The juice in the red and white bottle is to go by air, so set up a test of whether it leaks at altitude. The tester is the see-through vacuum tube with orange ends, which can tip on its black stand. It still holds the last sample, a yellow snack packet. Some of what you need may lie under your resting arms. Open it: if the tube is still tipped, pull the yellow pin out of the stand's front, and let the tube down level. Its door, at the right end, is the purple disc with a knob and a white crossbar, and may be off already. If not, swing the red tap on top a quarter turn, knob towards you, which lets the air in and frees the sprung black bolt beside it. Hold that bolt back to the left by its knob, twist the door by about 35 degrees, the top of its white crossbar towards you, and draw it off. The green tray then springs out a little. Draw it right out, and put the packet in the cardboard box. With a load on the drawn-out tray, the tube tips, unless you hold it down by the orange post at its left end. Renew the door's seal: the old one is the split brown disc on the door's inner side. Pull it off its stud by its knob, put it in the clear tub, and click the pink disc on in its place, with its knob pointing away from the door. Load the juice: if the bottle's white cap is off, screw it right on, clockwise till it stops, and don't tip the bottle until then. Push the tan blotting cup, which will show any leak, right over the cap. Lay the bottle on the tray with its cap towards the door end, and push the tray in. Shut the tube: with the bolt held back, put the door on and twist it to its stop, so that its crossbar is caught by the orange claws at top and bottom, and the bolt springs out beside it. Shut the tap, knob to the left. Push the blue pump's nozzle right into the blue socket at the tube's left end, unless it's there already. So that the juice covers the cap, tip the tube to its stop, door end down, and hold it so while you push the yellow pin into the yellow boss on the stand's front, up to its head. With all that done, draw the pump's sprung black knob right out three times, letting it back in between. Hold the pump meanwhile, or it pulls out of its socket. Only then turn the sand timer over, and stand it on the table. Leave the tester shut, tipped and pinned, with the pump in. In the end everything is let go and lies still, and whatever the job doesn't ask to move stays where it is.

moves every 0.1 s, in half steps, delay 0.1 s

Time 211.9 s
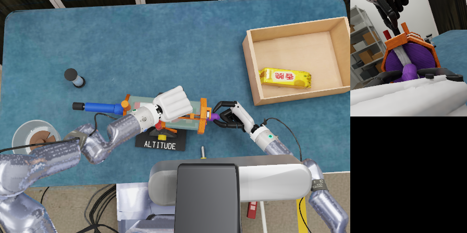C580 R528748296400497505504543590025e608696207 L496729295511597477590500543017e425630251

R500502498488500499490 L508500498
L514500499
L518500499
L516500499
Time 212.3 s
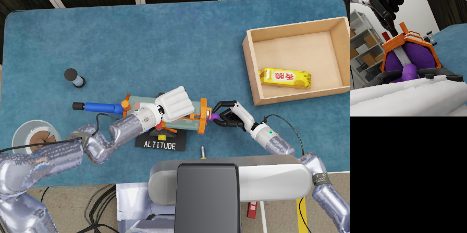C580 R528748296400498505503549587024e609692211 L498729295511597477590500543017e426629252

L510500499
L506500498
L504500498
L504500498
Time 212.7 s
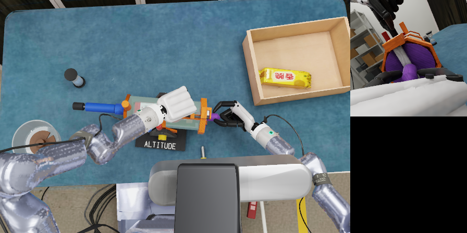C580 R529748296400498505504549587024e609693211 L499729295510597477590501543017e428629252

L504500498
L504500498
L504500498
L504500498
L504500498
L504500498
L504500498
L504500498
L504500498
L504500498500502498529
L504500498500502498529
L504500498500500500516
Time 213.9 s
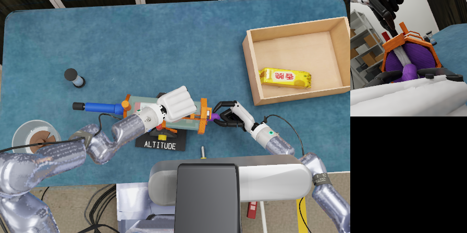C580 R529748296400498505504549587024e609693211 L499728296511597478590499543034e428629252

L503504490498500502505
L503506490
L501506490
L501506490
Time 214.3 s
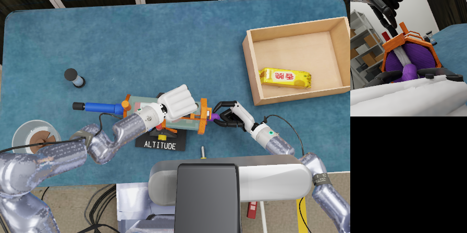C580 R529748296400498505504549587024e609693211 L499728296511597478590499543035e427628251

L500490494
L498474498
L493464490506508498462
L485466477512514497462
L478494453524524491491
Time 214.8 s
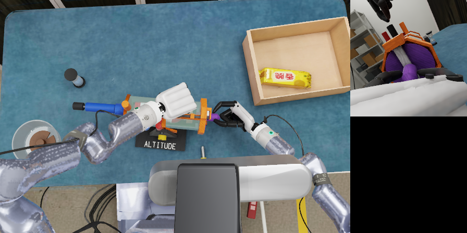C580 R528748296400498505504549587024e609693211 L498722296511598481591497541006e424627249

L475514439539534488500
L477536435529526489500
L485542447518518491500
L496542468506510494500
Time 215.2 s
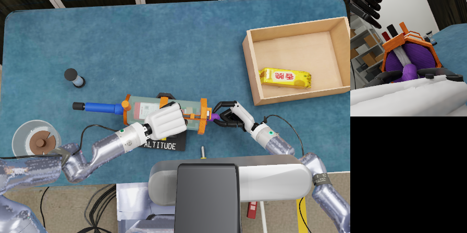C580 R528748296400498505504549587024e609693211 L493725286516599504597483519000e413635249

L501542482
L505524490
L503512488
L500506492
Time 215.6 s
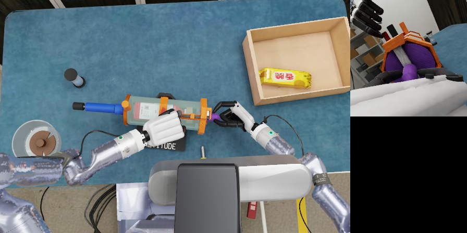C580 R528748296400498505504549587024e609693211 L493730284518598504597482517000e411642251

L502504492
L502504492
L502504492
L502504492
L502504492
L502504492
L502504492
L502504494
L500502496
hold
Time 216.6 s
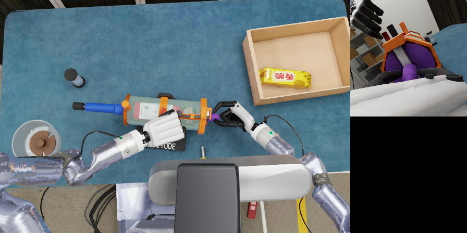C580 R528748296400498505504549587024e609693211 L493730284518598503597482517000e411642251

hold
L492500500
L482500501
L470502504
L464500504
L462500506
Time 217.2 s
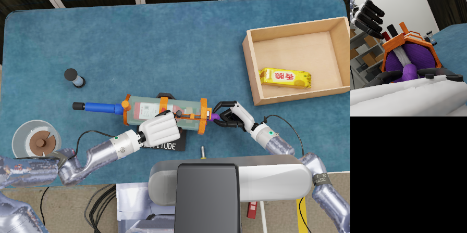C580 R528748296400498505504549587024e609693211 L488731283518598502597482517000e409641249

L461498510
L461498516
L463498518
L467500522
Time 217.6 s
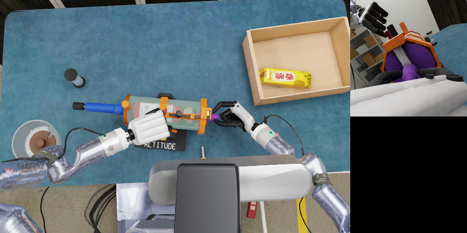C580 R528748296400498505504549587024e609693211 L481730286518598502597482517000e406640247

L471500527
L474498531
L478498535
L486498531
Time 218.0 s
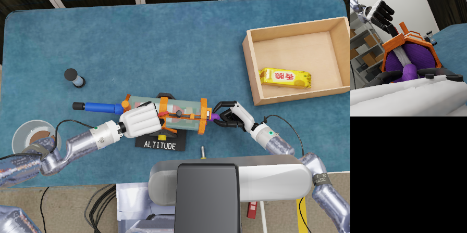C580 R528748296400498505504549587024e609693211 L476730292518598502597482518000e406640247

L495500526
L501500512
L502500506
L502500504
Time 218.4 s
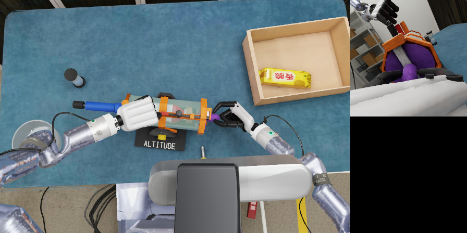C580 R528748296400498505503549587024e609693211 L475730294518598503597482517000e406640247

hold
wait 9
R500500502500500500529 L500484498
R500500502500500500529 L500470492
R500500502500500500520 L482454497500500500540
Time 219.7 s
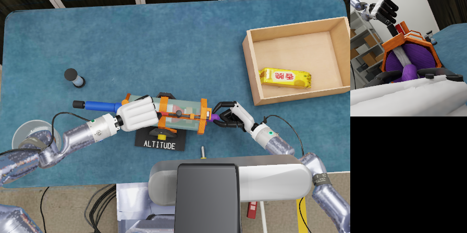C580 R528748296400498505503549587032e609692211 L475729294517598503597482517000e406638247

R502500500500500500507 L464448502500500502540
R518500499 L435452523504502502532
R534500498 L418458536504504500514
R542500500500500500496 L428492540504504502508
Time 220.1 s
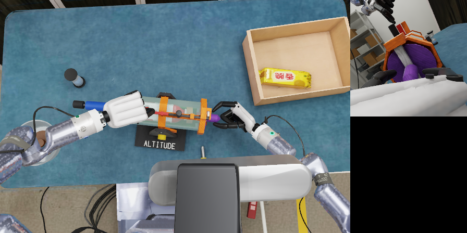C580 R531748295400498505503549587043e611686214 L463718298518598502597482517041e405633243

R540500500 L452520536502504502505
R542502492510494493500 L483540515
R543506480523482483500 L502544502
R528510465533472478500 L510538497
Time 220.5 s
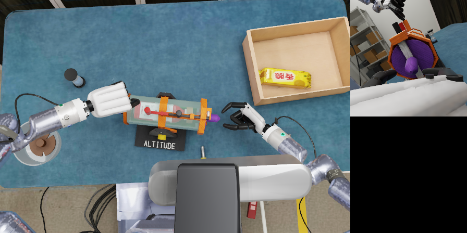C580 R539748293400502499500543590043e614673220 L458724302517599503597483515042e404637244

R516512459539466474500 L506528500
R508514454539468474500 L502514502
R504516456541468474500e508520462 L502506502
R496512458539468476500 L502500502500498500465
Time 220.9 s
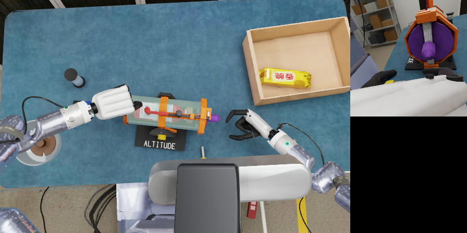C580 R541752284406526478482517597043e615672217 L458728302517599502597483515042e404641246

R494512462539466474500 L500500500500500500465
R492512462539466476500 L500498500500500500487
R490512461541466476500 L502498500502500500491
R492516464539468476500 L500498500502500500491
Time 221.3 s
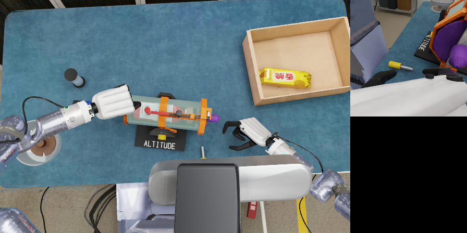C580 R540754276419549468462497592043e615675213 L458728302517599502597483515023e404641246

R490514465539468476500 L502498500500500498491
R486514465539466476500
R484514465539466476500
R484516465539466476500e499518476
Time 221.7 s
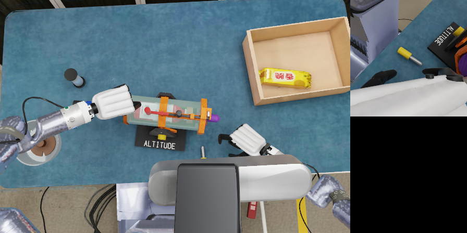C580 R538759268442575469435480573043e615678209 L458728302517599503597483516023e404641246

R484516467537466476500
R484518469539464474500
R484520467539464474500
R484522465537466476500
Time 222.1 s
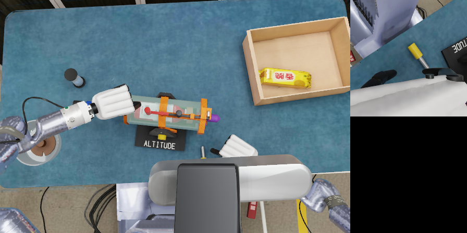C580 R535763262465592482415477547043e615680206 L458728302517599503597483516023e404641246

R484524463537466476500
R484524461537464476500
R484524459537464476500
R486522463537466476500e495518472
